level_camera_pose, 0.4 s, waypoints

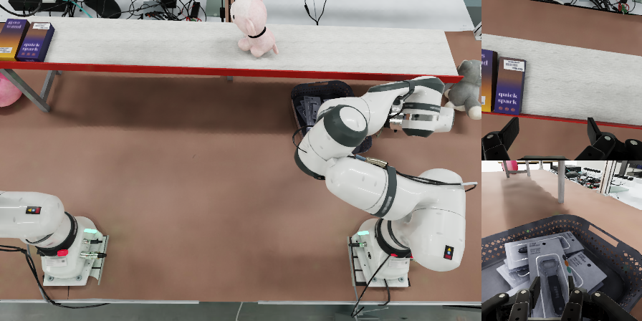R 427 997 629, -75 53 40, 45 -4 89, 40. L -537 581 736, 6 99 8, 99 -7 10, 89. Camera 1075, 2 92 40, 100 -2 0
R607749407425553540545496589040 L366645434506599508599493510089

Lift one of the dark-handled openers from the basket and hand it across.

R605752409425555537542497591040
